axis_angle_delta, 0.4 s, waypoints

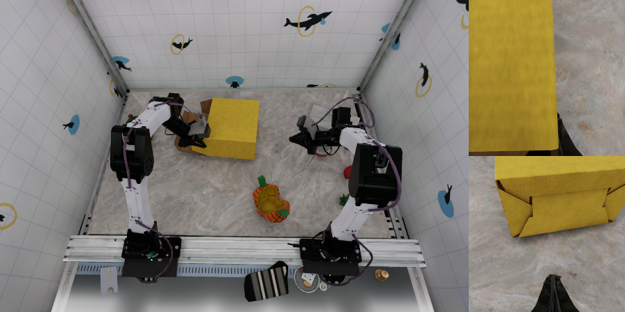R 382 -198 125, 29 84 -47, 94 -33 -1, 0. L 378 148 92, -12 -62 -78, -99 11 6, 2. Camera -165 -14 946, 50 4 -87, 2 -100 -3

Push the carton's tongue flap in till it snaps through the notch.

right position: -0.1 0.0 -0.2; rotation: -0.18 0.97 -0.19 0.7
left position: 5.6 -1.7 -0.4; rotation: -0.18 -0.36 0.92 9.2; gripper: 0.0
